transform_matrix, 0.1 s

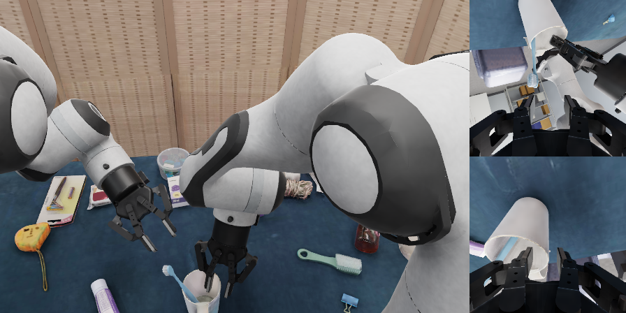R 278 -26 108, -46 22 -86, -33 -94 -6, 32. L 321 89 226, -70 -60 -40, 49 -80 35, 38. Camera -152 -30 850, 75 -4 -66, -5 -100 1
right matrix: 0.824 -0.325 -0.464 0.278 -0.251 -0.944 0.216 -0.026 -0.508 -0.061 -0.859 0.108; gripper: 0.032
left matrix: 0.526 0.486 -0.698 0.321 -0.050 -0.802 -0.596 0.089 -0.849 0.348 -0.397 0.226; gripper: 0.038

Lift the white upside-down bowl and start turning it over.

right matrix: 0.817 -0.341 -0.465 0.292 -0.265 -0.938 0.222 -0.056 -0.512 -0.058 -0.857 0.159
left matrix: 0.525 0.486 -0.698 0.321 -0.051 -0.802 -0.596 0.089 -0.849 0.348 -0.397 0.226
